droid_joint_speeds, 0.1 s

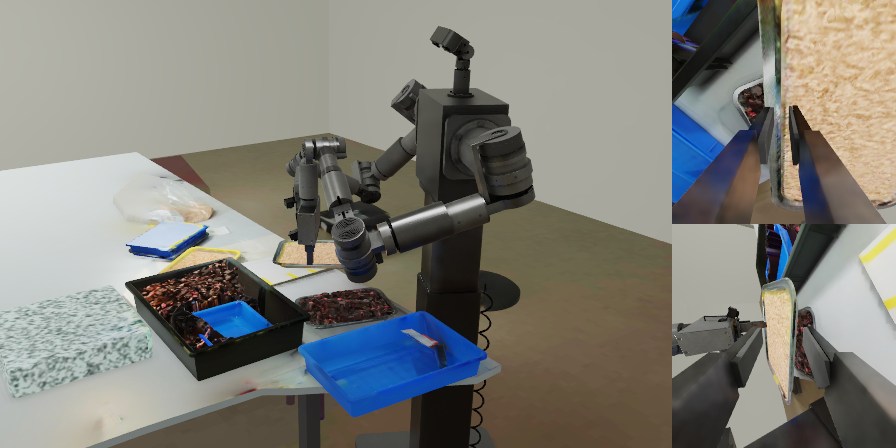R joints 128 -65 -111 -94 88 77 42, 429 -107 189, 16 89 -43, -7 -42 -90, 33. L joints 18 90 -22 -92 -72 111 -75, 416 122 159, -1 -1 -100, -17 -99 1, 12. Camera 528 1773 863, -10 -93 -34, -99 11 0

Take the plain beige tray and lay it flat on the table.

[-0.08, -0.04, -0.04, -0.10, -0.08, -0.06, 0.05, 0.59, 0.00, 0.00, 0.00, 0.00, 0.00, 0.00, 0.00, 1.00]
